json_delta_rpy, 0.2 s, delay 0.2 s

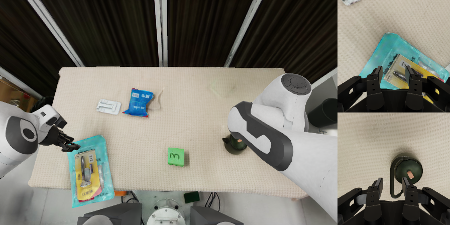R 426 -312 144, 0 0 -100, -99 11 0, 36. L 329 367 125, -2 -27 -96, -61 -76 22, 42. Camera 180 -25 873, 37 2 -93, 5 -100 -1

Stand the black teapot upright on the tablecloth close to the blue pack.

{"right": {"position": {"x": -0.4, "y": 0.1, "z": -0.2}, "rotation": {"roll": 0.1, "pitch": 0.1, "yaw": -0.1}, "grip": 0.00}}
